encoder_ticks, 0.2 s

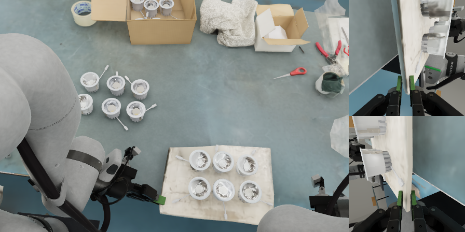R joints -46 16 -13 -160 31 112 -89, 136 -351 48, -1 88 -47, 1 -47 -88, 12. L joints -13 13 -18 -169 -112 120 95, 146 -5 51, -15 -87 -46, -6 -46 89, 12. Camera 4 -1 888, 46 -3 -89, 9 -99 7
1522,2229,1903,231,2400,3323,1039,12,1901,2197,1844,122,769,3417,3124,12

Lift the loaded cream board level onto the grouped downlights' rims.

1565,2153,1948,226,2456,3271,1108,0,1944,2116,1878,146,904,3414,3007,0
